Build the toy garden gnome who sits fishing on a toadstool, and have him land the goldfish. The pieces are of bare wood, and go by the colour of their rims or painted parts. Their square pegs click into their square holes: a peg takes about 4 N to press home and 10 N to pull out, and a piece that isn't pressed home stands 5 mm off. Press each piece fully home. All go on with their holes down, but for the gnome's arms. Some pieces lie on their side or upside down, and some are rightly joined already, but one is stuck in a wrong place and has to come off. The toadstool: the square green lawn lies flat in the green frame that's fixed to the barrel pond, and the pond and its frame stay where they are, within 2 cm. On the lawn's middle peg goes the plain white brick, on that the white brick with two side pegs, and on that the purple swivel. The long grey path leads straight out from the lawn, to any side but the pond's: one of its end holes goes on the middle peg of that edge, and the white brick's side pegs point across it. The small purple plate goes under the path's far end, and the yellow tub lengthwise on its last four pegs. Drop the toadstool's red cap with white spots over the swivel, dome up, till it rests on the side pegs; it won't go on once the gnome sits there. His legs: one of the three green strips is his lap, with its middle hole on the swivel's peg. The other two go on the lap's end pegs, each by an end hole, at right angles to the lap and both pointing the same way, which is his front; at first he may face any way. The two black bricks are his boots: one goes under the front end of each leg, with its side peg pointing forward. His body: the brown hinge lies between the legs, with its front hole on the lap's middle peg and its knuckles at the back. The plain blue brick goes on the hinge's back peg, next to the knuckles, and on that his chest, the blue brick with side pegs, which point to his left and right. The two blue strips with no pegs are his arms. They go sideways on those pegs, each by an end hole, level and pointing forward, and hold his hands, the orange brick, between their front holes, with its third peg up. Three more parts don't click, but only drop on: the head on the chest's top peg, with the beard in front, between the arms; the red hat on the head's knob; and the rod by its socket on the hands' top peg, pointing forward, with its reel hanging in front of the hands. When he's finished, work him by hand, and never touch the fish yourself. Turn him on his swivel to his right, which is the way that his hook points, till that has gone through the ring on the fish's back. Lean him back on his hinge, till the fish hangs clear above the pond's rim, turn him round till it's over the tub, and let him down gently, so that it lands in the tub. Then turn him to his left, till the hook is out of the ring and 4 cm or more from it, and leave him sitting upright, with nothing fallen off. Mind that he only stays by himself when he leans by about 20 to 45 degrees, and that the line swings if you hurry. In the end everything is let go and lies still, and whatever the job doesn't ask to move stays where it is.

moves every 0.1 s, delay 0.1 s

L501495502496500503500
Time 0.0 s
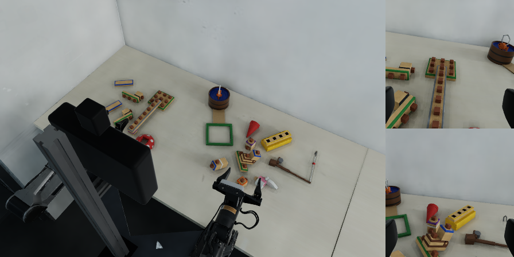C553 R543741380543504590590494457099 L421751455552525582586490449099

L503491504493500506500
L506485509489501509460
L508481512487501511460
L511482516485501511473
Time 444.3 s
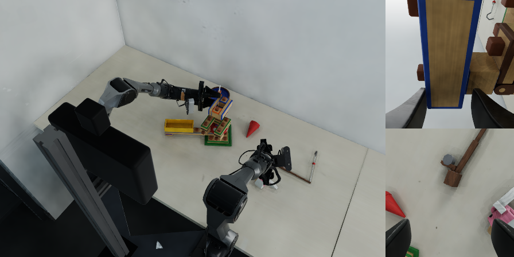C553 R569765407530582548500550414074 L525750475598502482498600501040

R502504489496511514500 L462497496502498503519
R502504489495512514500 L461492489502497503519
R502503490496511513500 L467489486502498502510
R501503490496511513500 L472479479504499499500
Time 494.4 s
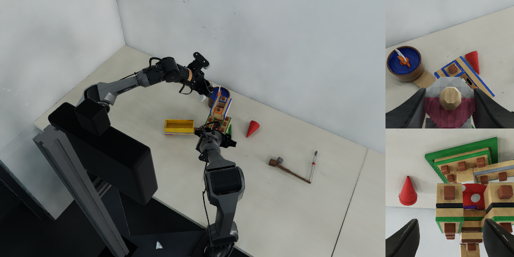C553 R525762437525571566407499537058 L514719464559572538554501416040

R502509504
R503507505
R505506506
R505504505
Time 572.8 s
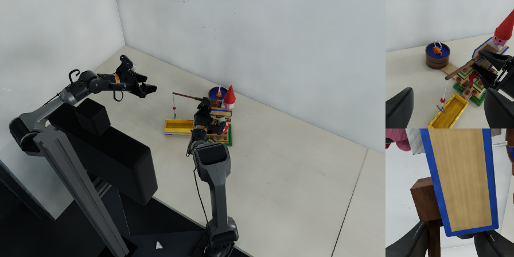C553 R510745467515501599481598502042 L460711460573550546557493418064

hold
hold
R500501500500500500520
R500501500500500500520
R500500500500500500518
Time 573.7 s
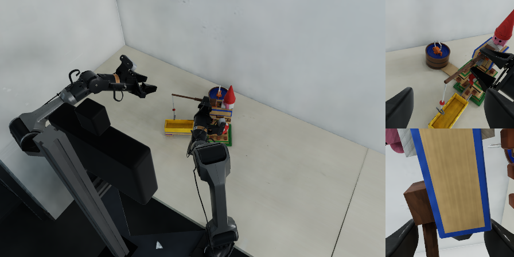C553 R510746467515501599480598502060 L460711460573550546557493418064

R497497490
R495497479
R497496466502498499500
R499493459503497499500
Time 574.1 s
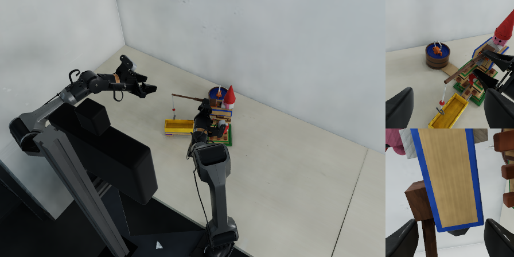C553 R510747464515502599481598501060 L460711460573550546557493418064

R500491462503497499500
R509487469504492496500
R518484474505487493500
R523487477503484492500
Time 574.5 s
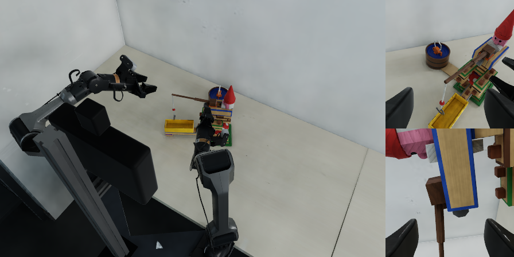C553 R513745452510500600485599502060 L460711460573550546557493418064

R522492478501483492500
R517501478498482492500
R514508478496483492500
R507507483497487494500
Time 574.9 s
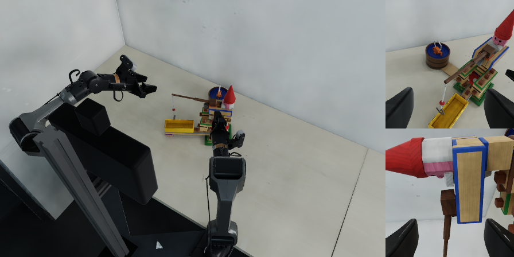C553 R522744445492500600493600499060 L460711460573550546557493418064

R505508492498490495500
R505508499499492496500
R507510503499493497500
R505508503499495498500
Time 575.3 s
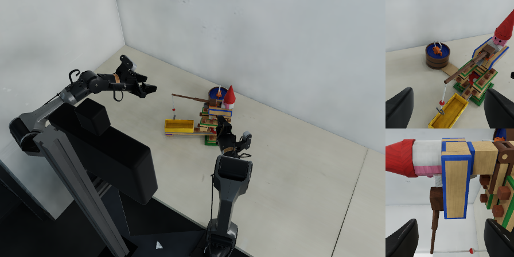C553 R525748443481504598499600496060 L460711460573550546557493418064

R501503506500497499500
R498499508
R497498509502499501500
R496499509
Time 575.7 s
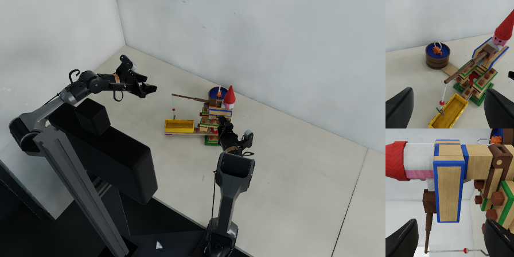C553 R525749444478505597501600495060 L460711460573550546557493418064

R495499510
R496497510502500501500
R498498507
R499499504
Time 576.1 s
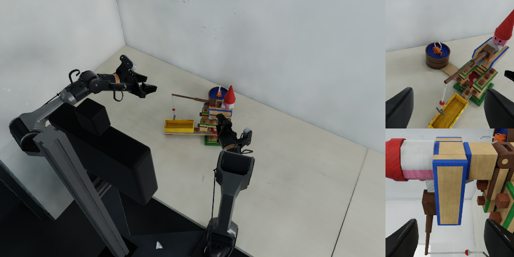C553 R524749447477504597501600496060 L460711460573550546557493418064

R499498503
R499498502
R499498502
R499498502
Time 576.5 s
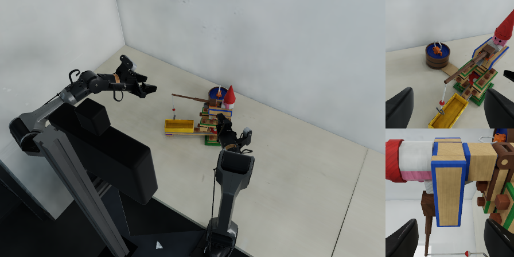C553 R524749447477504597500600496060 L460711460573550546557493418064

R499498502
hold
hold
hold
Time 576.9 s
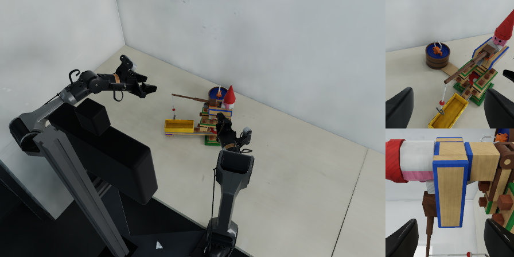C553 R524749448477503597500600497060 L460711460573550546557493418064

hold
R497499508501499500500
R495499514
R495500514502499500500
R497501511
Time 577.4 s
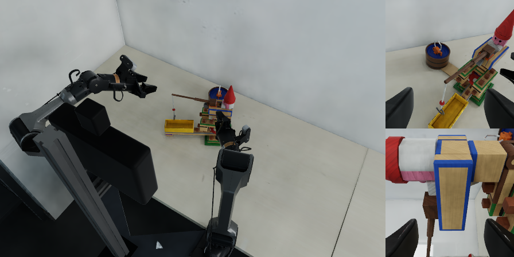C553 R523748450476501597500600499060 L460711460573550546557493418064

R498502510501499500500
R498500510
R497499510
R497499507
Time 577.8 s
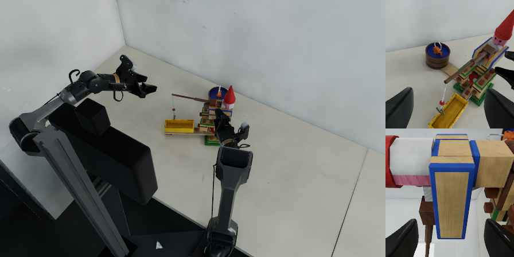C553 R522749454476500597500600500060 L460711460573550546557493418064

R498501507
R499503507
R499503507
R500504506
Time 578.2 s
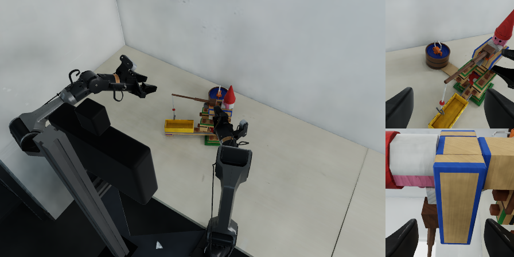C553 R521748456475498597500600502060 L460711460573550546557493418064

R500504505
R501504503497500501495
R501504501497500501495
R501503500498500501490
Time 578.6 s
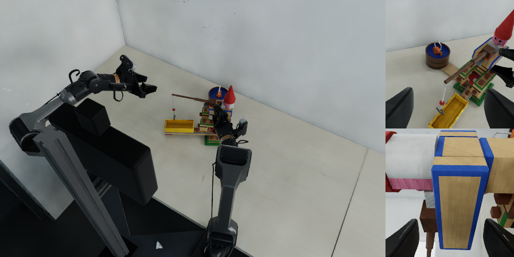C553 R521748458475499597500600502058 L460711460573550546557493418064

R500503500498500501490
R500503500498500501490
R500503500498500500490
R500502500499500500491
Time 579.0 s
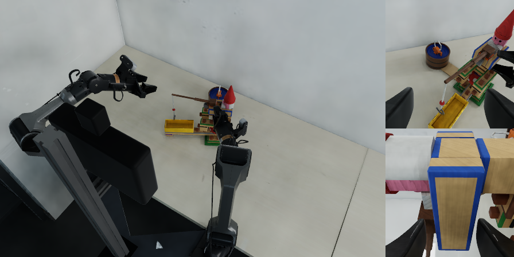C553 R521748458475500597500600500044 L460711460573550546557493418064

R500501500500500500495
hold
hold
hold
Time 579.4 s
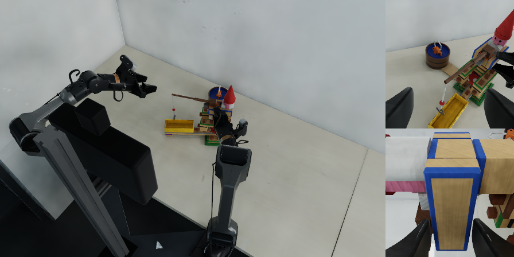C553 R521749458475500597500600500038 L460711460573550546557493418064

hold
R499500500500500500495
R500499500500500500495
R500499500500500500490
R500499500500500500490
R500500499500500500490
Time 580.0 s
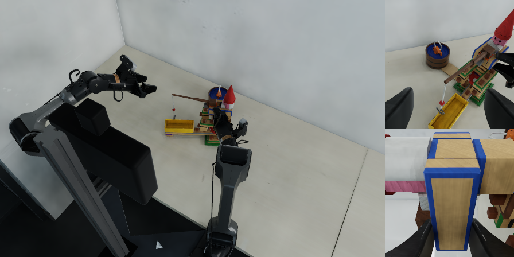C553 R521749458475500597500600500031 L460711460573550546557493418064

R500500499500500500495
R500500499500500500495
R500500500500500500495
R500500500500500500505
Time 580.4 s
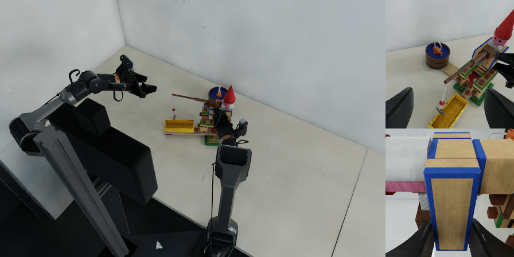C553 R521749458475500597500600500031 L460711460573550546557493418064

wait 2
R499500500
R499499500500502500500
R499499500500504500500
R499500500500506500500
R498500501500509500500
R498500502500511500500
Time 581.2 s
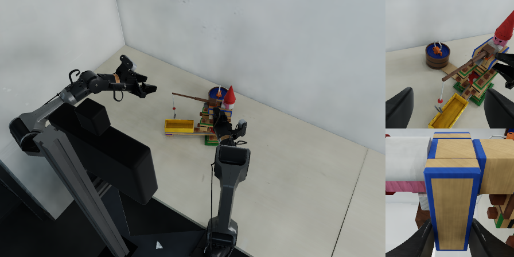C553 R521749458480500598500600500031 L460711460573550546557493418064

R498500502499514500500
R498500503499516501500
R498500504499518501500
R498500504499519501500
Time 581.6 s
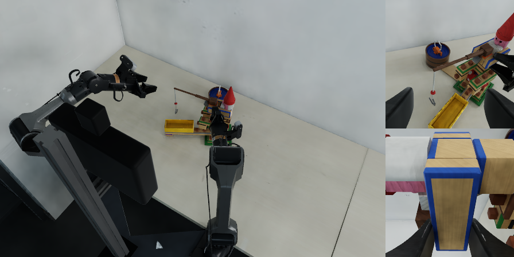C553 R520749459495500600499600500031 L460711460573550546557493418064

R498500504499519500500
R499500505500519500500
R499500504500517500500
R499500504500515500500
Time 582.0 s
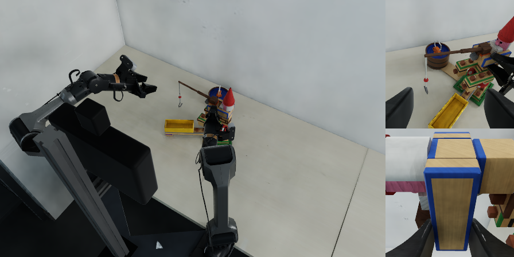C553 R519749461516500599499600500031 L460711460573550546557493418064

R500500503500512500500
R500500502500509500500
R500500502500507500500
R500500502500505500500
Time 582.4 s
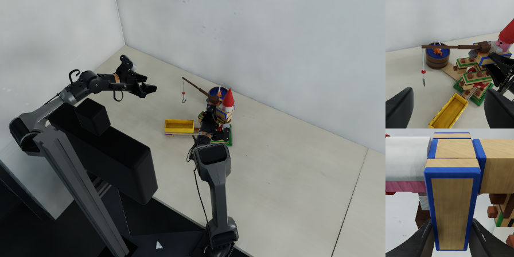C553 R519749462529500596499600500031 L460711460573550546557493418064

R500500501500503499500
hold
hold
hold
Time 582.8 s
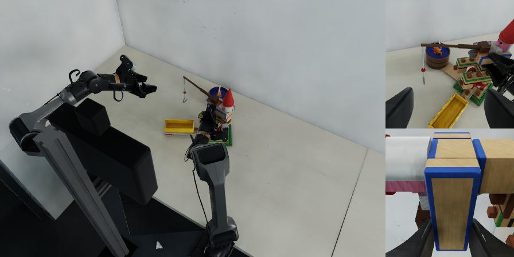C553 R519749462531501595499600500031 L460711460573550546557493418064

hold
hold
hold
hold
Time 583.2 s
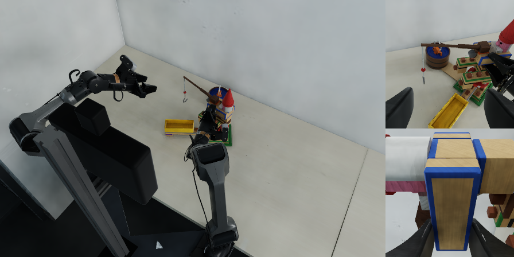C553 R519749462532500595499600500031 L460711460573550546557493418064

R500499500500500500519
R500499500500500500519
R500500500500500500512
hold
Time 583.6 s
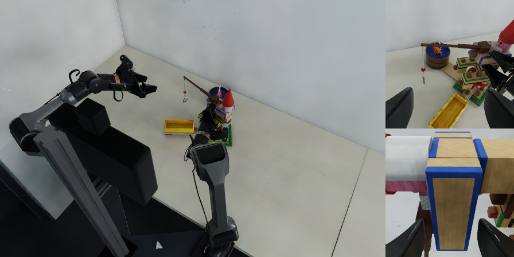C553 R519749462532500595500600500048 L460711460573550546557493418064

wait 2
R497500490
R494500479
R491496467497500500500
R492489460496501501500
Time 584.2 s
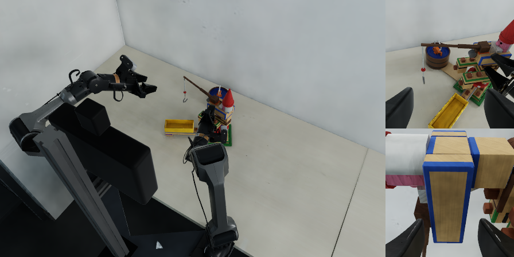C553 R518750458531501595500600499049 L460711460573550546557493418064

R494479474491497497509
R495474490486493494509
R492474504484488490505
R491474511484486488500
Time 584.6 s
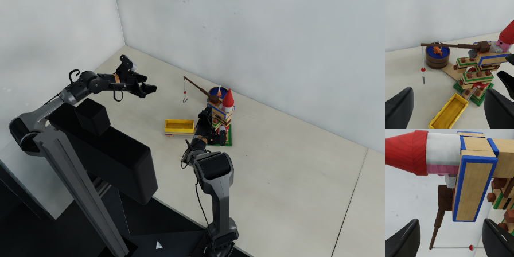C553 R515742451528509596504599490057 L460711460573550546557493418064

R490473513487485486500
R489471513489483485500
R489470510491483484500
R490470509492482483500
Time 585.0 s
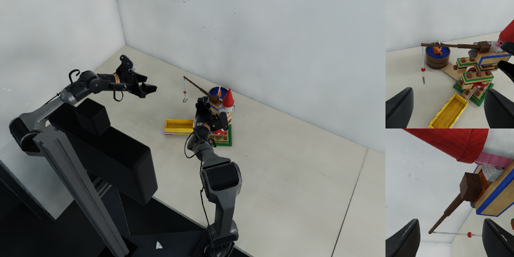C553 R512734456514520597521595478057 L460711460573550546557493418064

R491470507493483482500
R492470505494483482500
R494470503495483481500
R496471501495484481500
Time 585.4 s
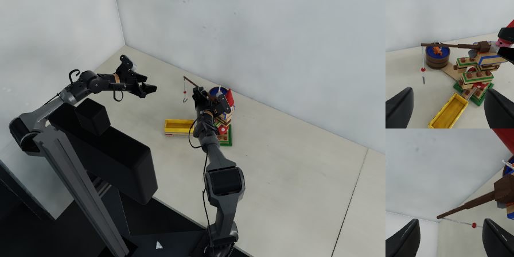C553 R509724459500525597542588477057 L460711460573550546557493418064

R498472499496484480500 L510502492496501493500
R500473498496485479500 L520504484491502487500
R502475497497485479500 L529502481487502482495
R503476496497485479500 L533498481485501479495
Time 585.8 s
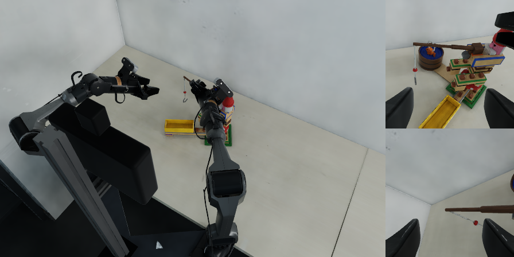C553 R508716460489531595563576483057 L463713458577547543555485418063

R505477494497486479500 L534496485484500479495
R506479494497486480500 L534496487484499480500
R508482493496487480500 L534497489483498481500
R510485493496487479500 L533497490482497481500
